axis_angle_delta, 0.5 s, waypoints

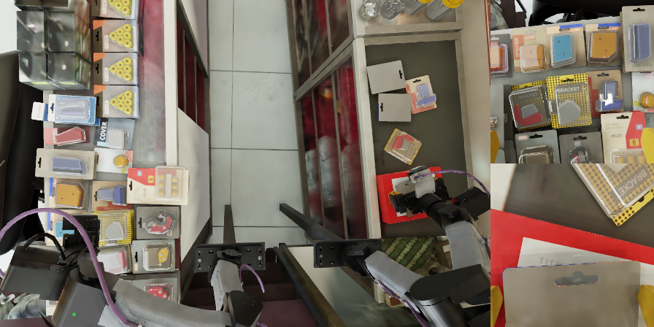R 195 -379 67, 37 -2 -93, 36 -92 17, 93. L 107 504 315, 4 48 -88, 100 -9 -1, 93. Camera 273 188 974, 1 -6 -100, -1 -100 6

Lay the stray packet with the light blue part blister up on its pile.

right position: 0.4 -0.4 0.4; rotation: -0.97 -0.26 0.00 0.6
left position: 0.0 0.0 0.0; rotation: 0.34 -0.24 -0.91 0.8
